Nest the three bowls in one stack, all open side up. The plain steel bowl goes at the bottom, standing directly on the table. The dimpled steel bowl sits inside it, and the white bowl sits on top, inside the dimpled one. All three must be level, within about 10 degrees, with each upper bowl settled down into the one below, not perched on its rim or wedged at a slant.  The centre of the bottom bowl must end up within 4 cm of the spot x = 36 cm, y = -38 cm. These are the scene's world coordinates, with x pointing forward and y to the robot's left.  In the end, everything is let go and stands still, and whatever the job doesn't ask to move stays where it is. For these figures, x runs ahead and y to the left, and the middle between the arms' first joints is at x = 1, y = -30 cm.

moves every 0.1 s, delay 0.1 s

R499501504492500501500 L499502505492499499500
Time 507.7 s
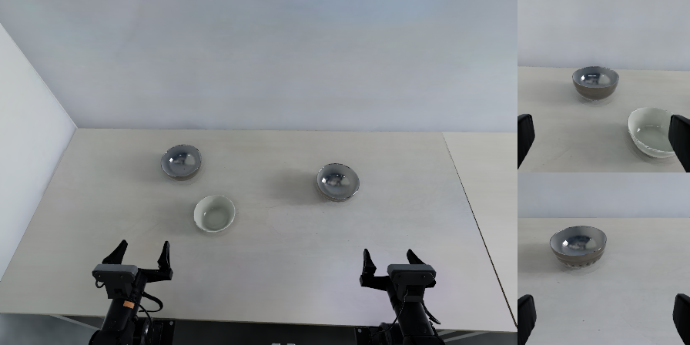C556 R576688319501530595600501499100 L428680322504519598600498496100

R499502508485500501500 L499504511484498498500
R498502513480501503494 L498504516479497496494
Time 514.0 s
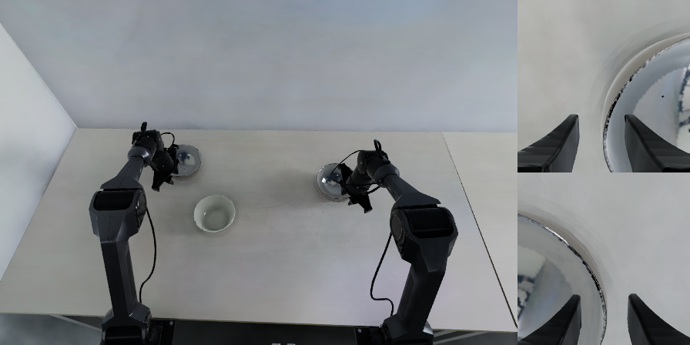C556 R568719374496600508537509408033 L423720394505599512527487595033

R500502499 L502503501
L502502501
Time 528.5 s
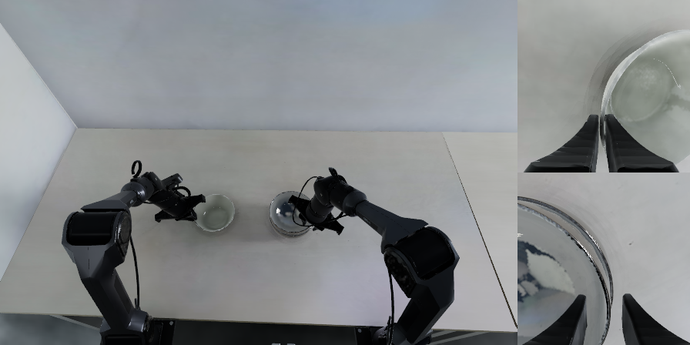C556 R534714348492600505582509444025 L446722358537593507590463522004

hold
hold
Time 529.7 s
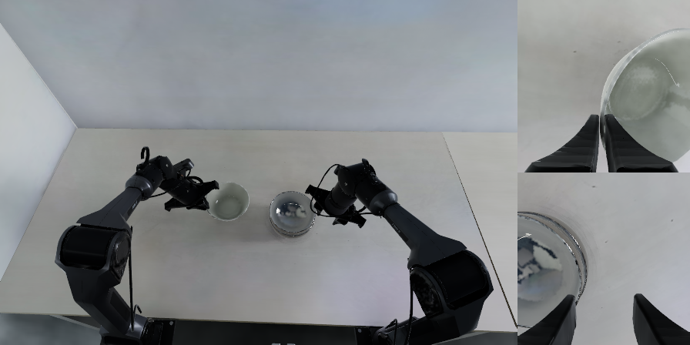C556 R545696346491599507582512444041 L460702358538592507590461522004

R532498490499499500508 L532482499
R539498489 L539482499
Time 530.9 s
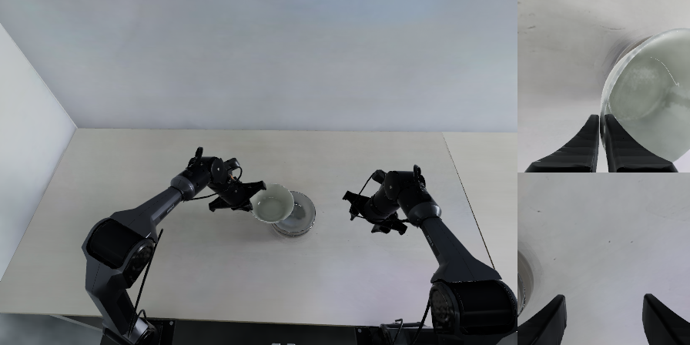C556 R567695340491599508582512444055 L492698354540592505590460519004

R501499497 L522495506503499499497
R500500498 L520496506503500499497
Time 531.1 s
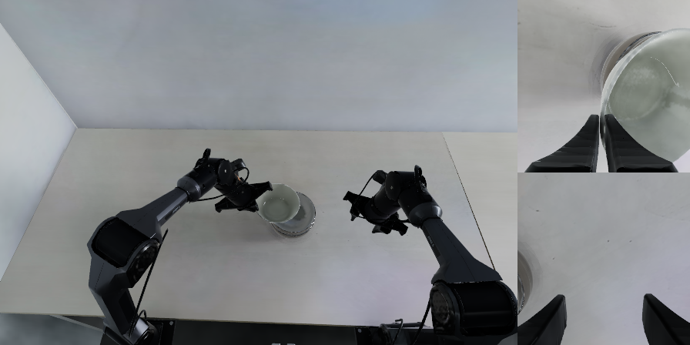C556 R567695340491599508582512444055 L496698354540591506589460519004

L518496505503500499497
L515495505503500499497
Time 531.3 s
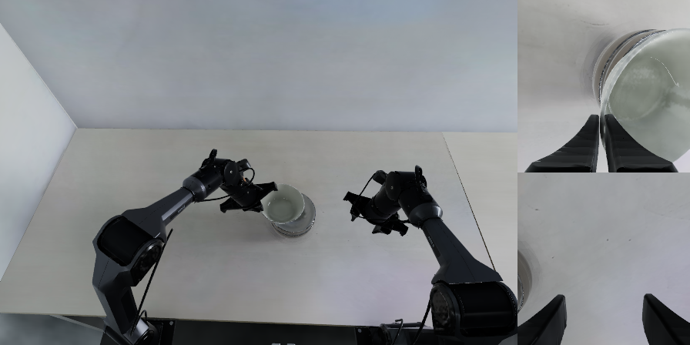C556 R567695340491599507582512444055 L499699354540591505589460519004

L513493506503500499497
L512492506504500499497
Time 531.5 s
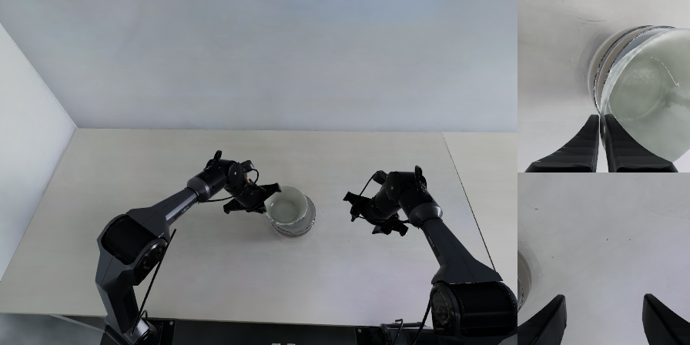C556 R567695340491599507582512444055 L501699354540592505590460519004

L511493506504500499497
L511493506503500499497
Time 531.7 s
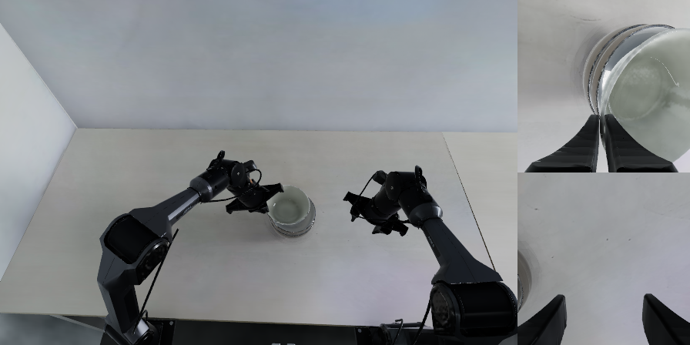C556 R567695340491599507582512444055 L502699353540591505590460519004

L510493507503499499497
L507492506503499499497
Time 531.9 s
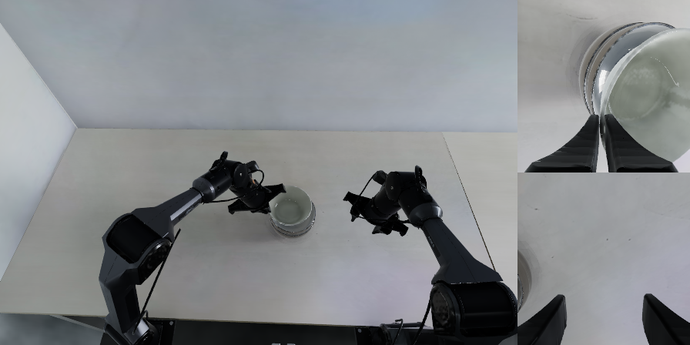C556 R567695340491599507582512444055 L504700353540591505590460519004

L504491506503500499497
L503491506504500499497
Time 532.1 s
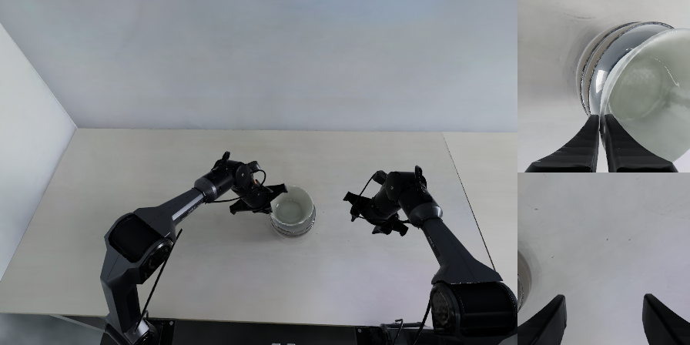C556 R567695340491599507582512444055 L505700353540592505590460519004

L502492506504500499497
L502492506503500499497
L502492505503500499497
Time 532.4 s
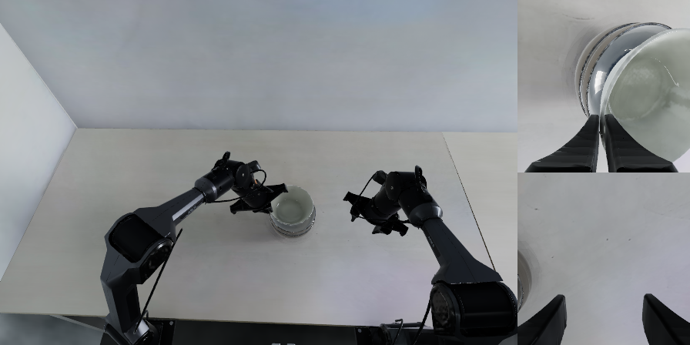C556 R567695340491599507582512444055 L505700354540591506589460519004

L502492505
L501494503
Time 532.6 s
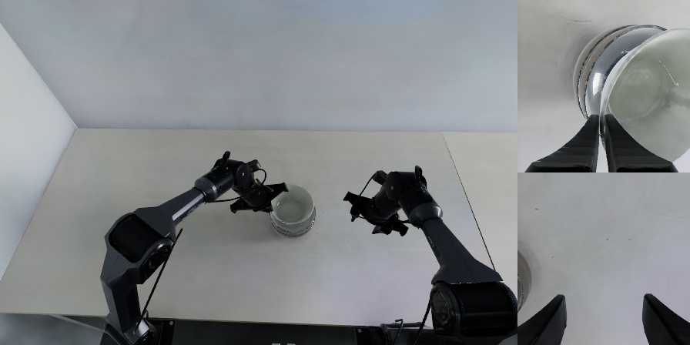C556 R567695340491599507582512444055 L505699354540591507589459519004

L501496502
L500497501
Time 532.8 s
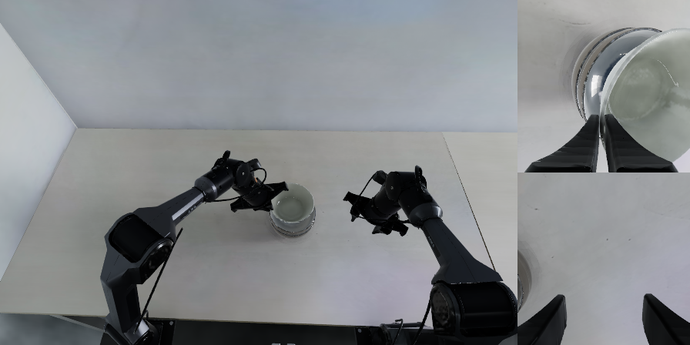C556 R567695340491599507582512444055 L505699355540591507589459518004

L500497500
L500498500
hold
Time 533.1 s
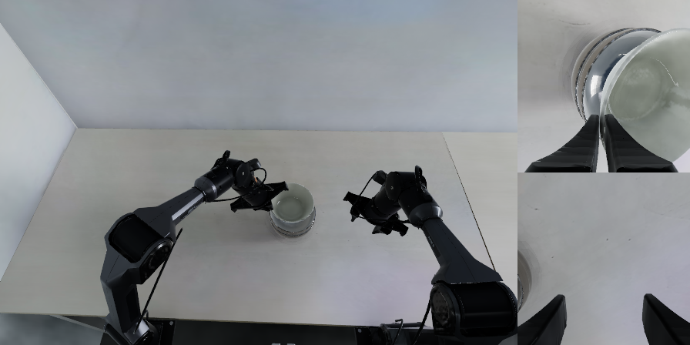C556 R567695340491599507582512444055 L505698355540591507589459518004

hold
hold
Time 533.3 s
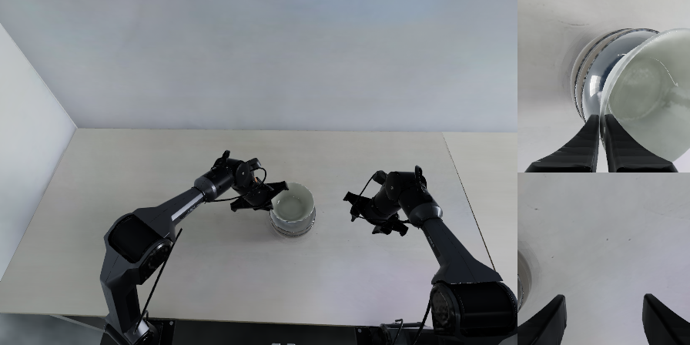C556 R567695340491599507582512444055 L505698355541591508589459518004

hold
L505508500
L508514500
L510518500
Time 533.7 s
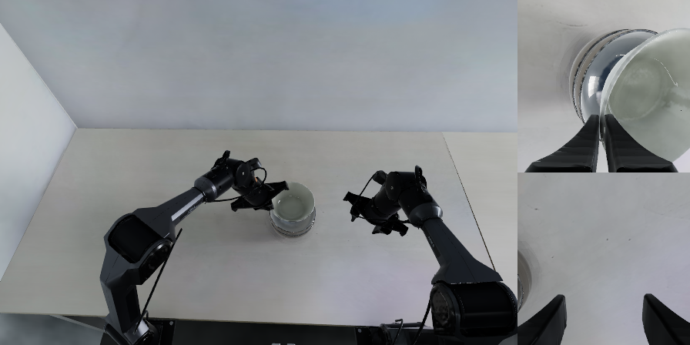C556 R567695340491599507582512444055 L506698355541591509589458518004

L509520499499501501497
L505520498
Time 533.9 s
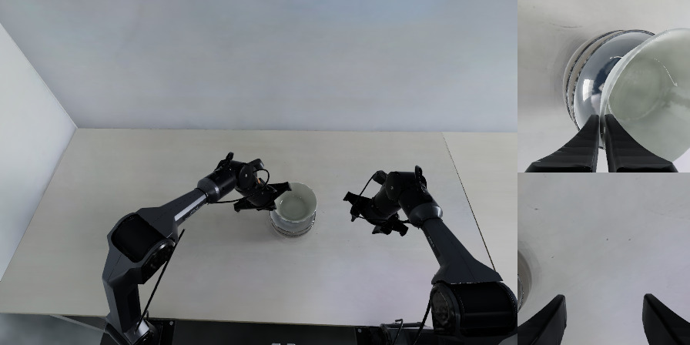C556 R567695340491599507582512444055 L508700356542590510589457517004

L502518498
L499518498
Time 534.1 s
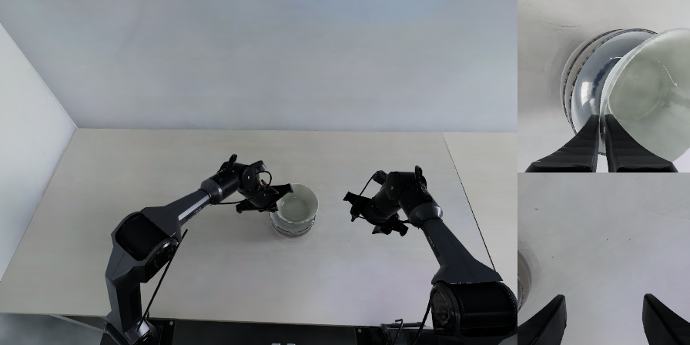C556 R567695340491599507582512444055 L509702356541591510589458517004

L499518497
L499518497
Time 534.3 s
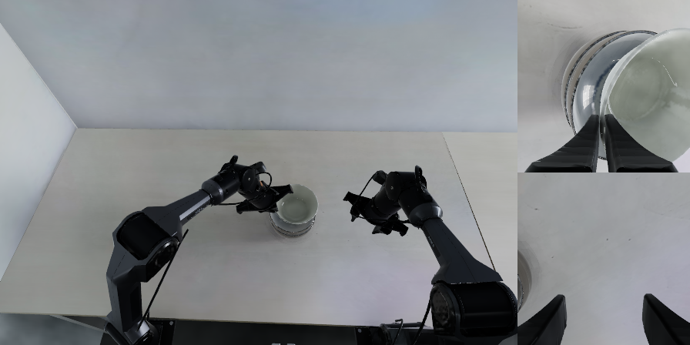C556 R567695340491599507582512444055 L509703356541591510589458517004

L500518497
L500514496
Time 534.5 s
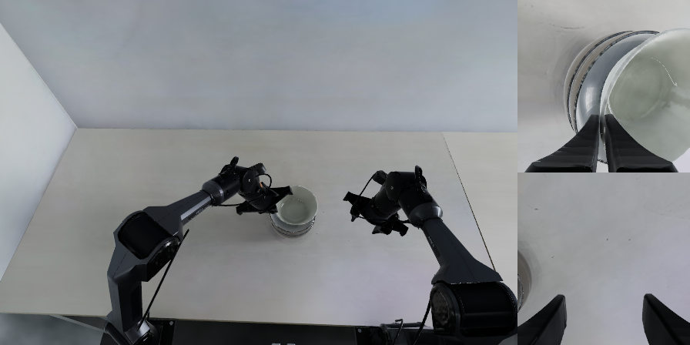C556 R567695340491599507582512444055 L509705356541591510589458517004

L500511496
L500509496
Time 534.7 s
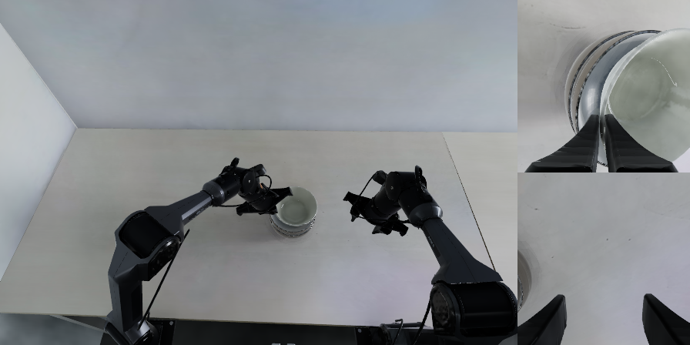C556 R567695340491599507582512444055 L509706356541591510589458516004

L500509497
L500509497
L500509497
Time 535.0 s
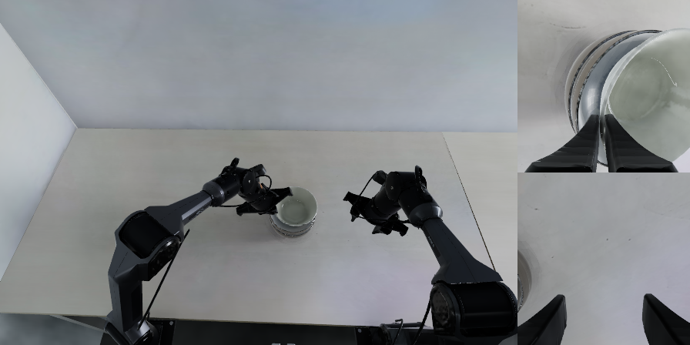C556 R567695340491599507582512444055 L509706356541591510589458516004

L499508497
L499505498
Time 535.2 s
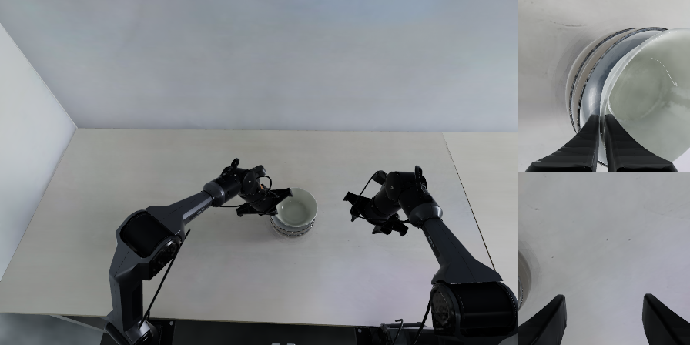C556 R567695340491599507582512444055 L509707355541591509589458517004

L500502499
hold
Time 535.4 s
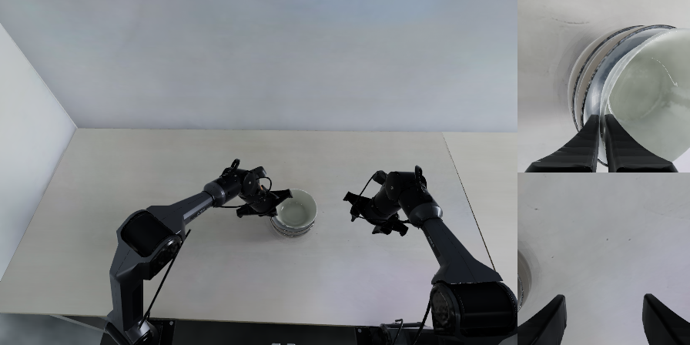C556 R567695340491599507582512444055 L509708355541591508589459517004

hold
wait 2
L500500500500500500523
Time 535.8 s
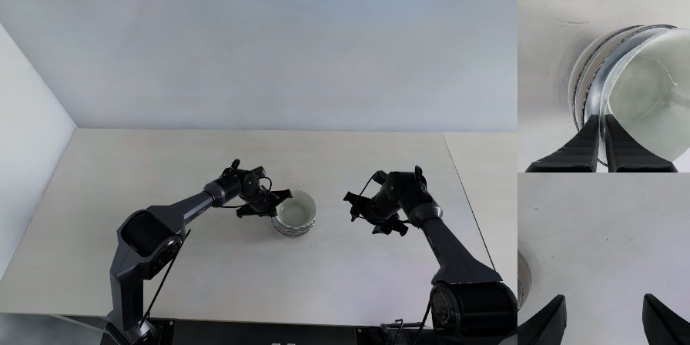C556 R567695340491599507582512444055 L509708355541591508589459517004

L500500500500500500523
L500500500500500500515
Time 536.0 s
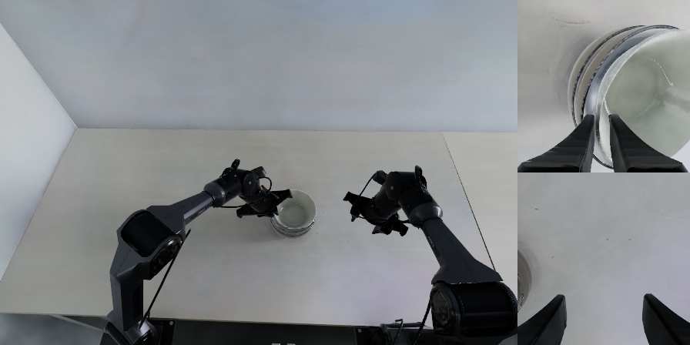C556 R567695340491599507582512444055 L509708355541591508589458517017

hold
hold
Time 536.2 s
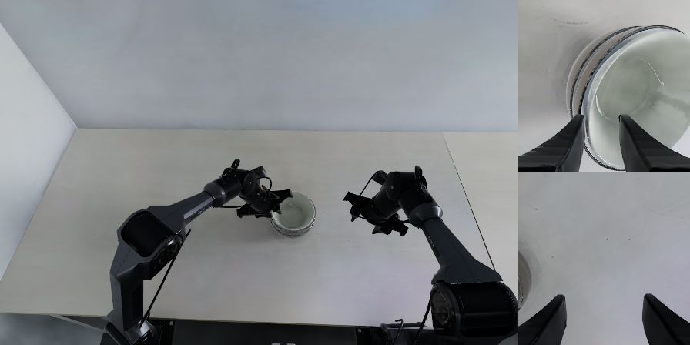C556 R567695340491599507582512444055 L509708355541591508589458517025

hold
L493487498499500500506
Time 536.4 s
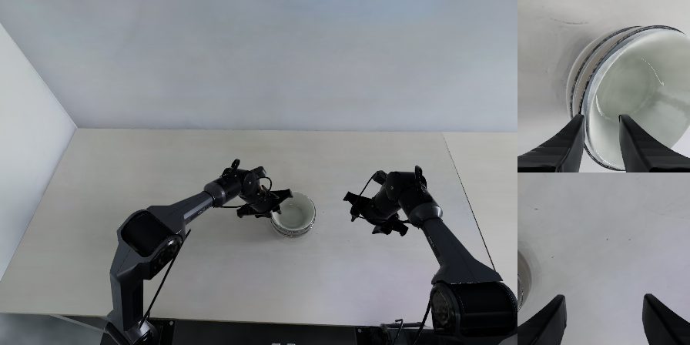C556 R567695340491599507582512444055 L509708355541591508589458517025

L486474496499500500506
L479458494499500500527
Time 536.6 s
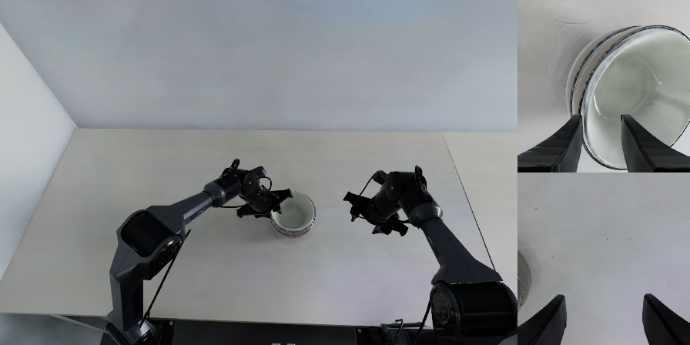C556 R567695340491599507582512444055 L509707355541591508589458517029

L474446493500500500525
L480461495500500501512
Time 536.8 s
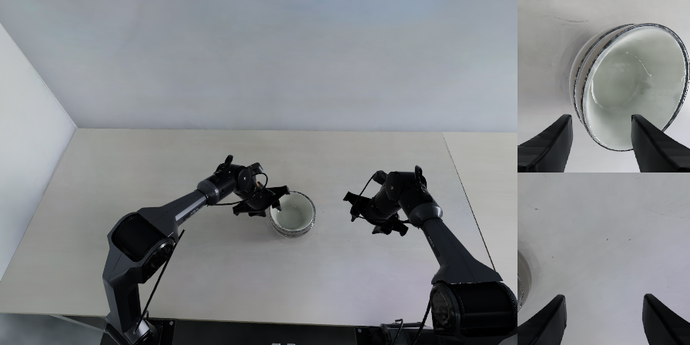C556 R567695340491599507582512444055 L506700354542590508589457517048

L488479498
L494493500
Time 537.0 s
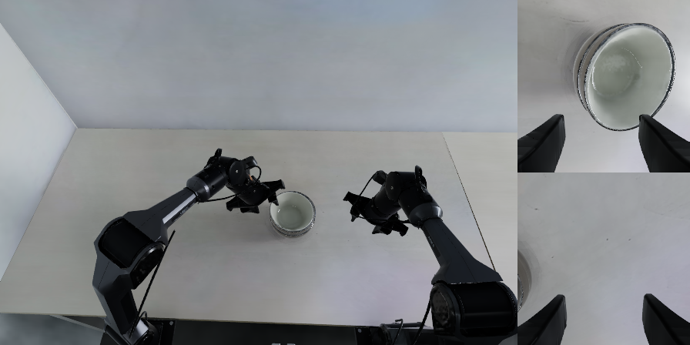C556 R567695340491599507582512444055 L503693353542590508589457517054

L496497500
L496497500
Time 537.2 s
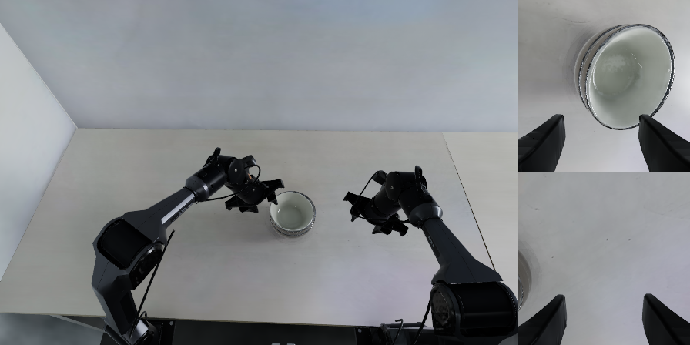C556 R567695340491599507582512444055 L502693353542591508589458518054

L496497500
L497497500
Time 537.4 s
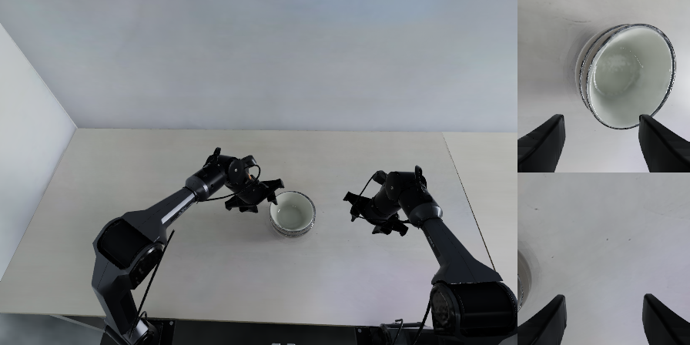C556 R567695340491599507582512444055 L502693353541591507589458518054

L499497500
L499497500
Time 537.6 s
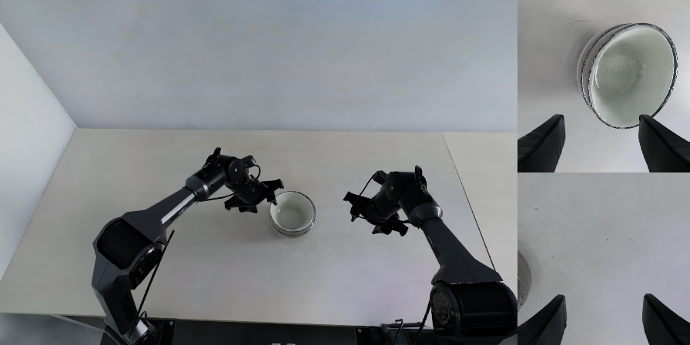C556 R567695340491599507582512444055 L502693353541591507589459517054

hold
hold
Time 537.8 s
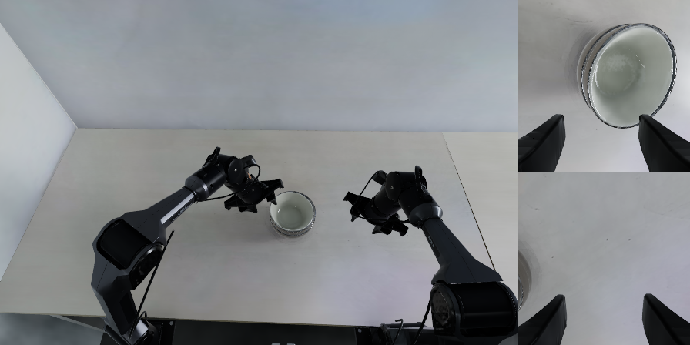C556 R567695340491599507582512444055 L502692353541591507589459517054

hold
hold
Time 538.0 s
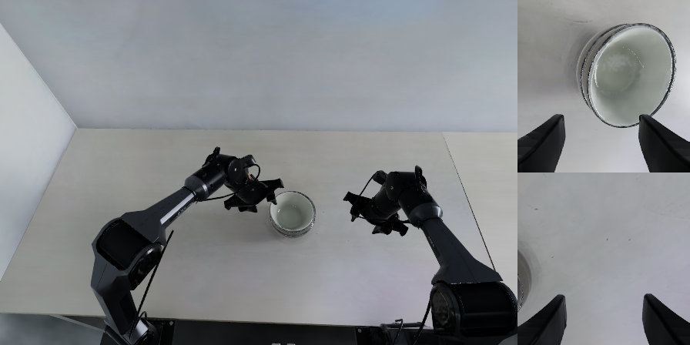C556 R567695340491599507582512444055 L502692353541591507589458517054

hold
hold
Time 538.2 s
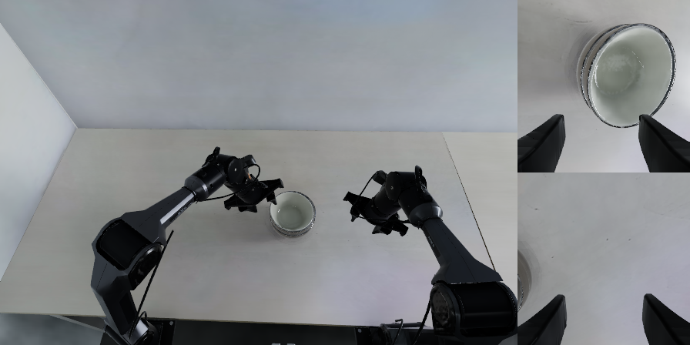C556 R567695340491599507582512444055 L502692353541591507589458517054

hold
hold
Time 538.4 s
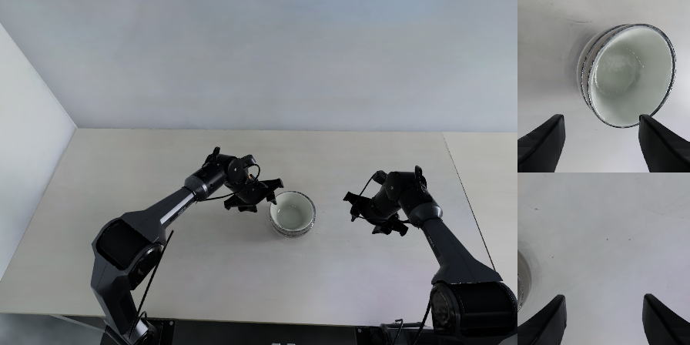C556 R567695340491599507582512444055 L502692353541591507589458517054

hold
hold
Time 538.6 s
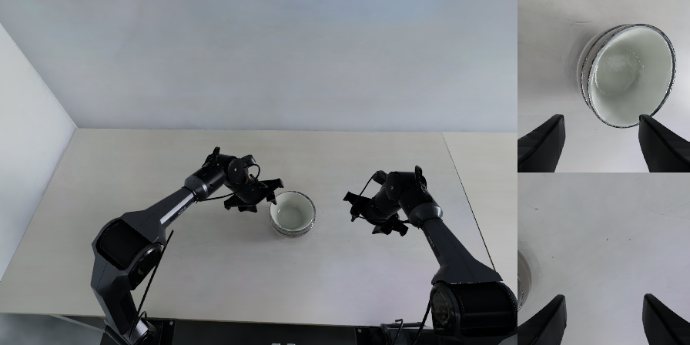C556 R567695340491599507582512444055 L502692353541591507589458517054

hold
hold
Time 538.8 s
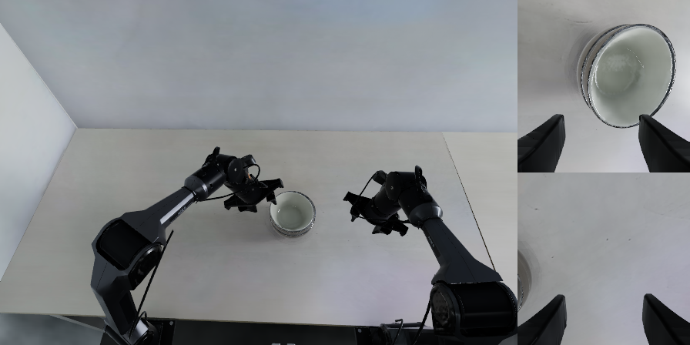C556 R567695340491599507582512444055 L502692353541591507589458517054

hold
hold
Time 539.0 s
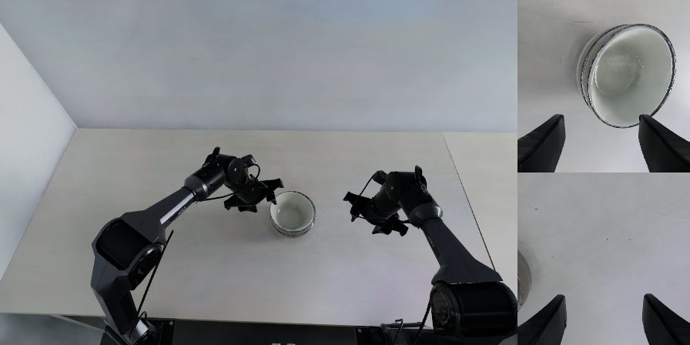C556 R567695340491599507582512444055 L502692353541591507589458517054

done
